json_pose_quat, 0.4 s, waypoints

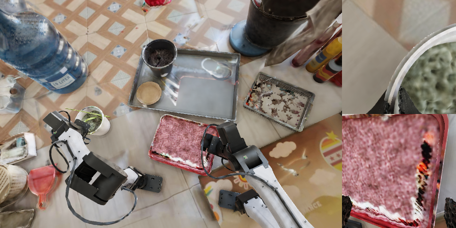R 199 -61 136, 24 36 -90, -10 -92 -39, 90. L 162 537 104, 20 37 -91, 96 -28 10, 8. Camera 51 19 891, 32 14 -94, 19 -98 -9
{"right": {"position": [0.199, -0.061, 0.136], "rotation": [0.192, -0.973, 0.073, -0.109], "gripper": 0.090}, "left": {"position": [0.162, 0.537, 0.104], "rotation": [0.084, -0.774, -0.596, -0.197], "gripper": 0.008}}

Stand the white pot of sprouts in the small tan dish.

{"right": {"position": [0.199, -0.060, 0.136], "rotation": [0.193, -0.972, 0.076, -0.109], "gripper": 0.091}, "left": {"position": [0.168, 0.542, 0.136], "rotation": [0.083, -0.779, -0.590, -0.195], "gripper": 0.000}}
